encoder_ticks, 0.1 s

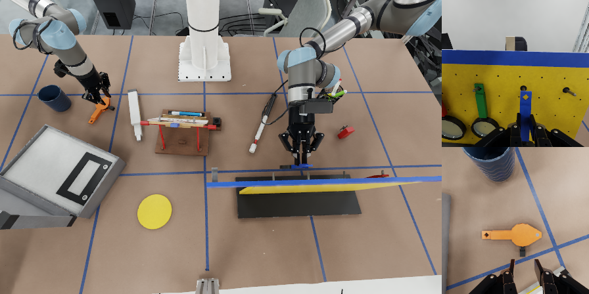R joints 28 -103 121 -68 109 180, 280 -423 73, 0 0 -100, -93 36 0, 40. L joints -37 -110 -100 -129 -58 298, 647 284 232, 88 -2 -47, -1 -100 1, 20. Camera 849 3 804, -41 7 -91, 6 100 5
2370,880,3423,1274,3283,4099,40,1632,798,913,583,1383,5444,20

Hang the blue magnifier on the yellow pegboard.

2370,880,3423,1273,3283,4099,40,1631,796,912,592,1383,5441,0
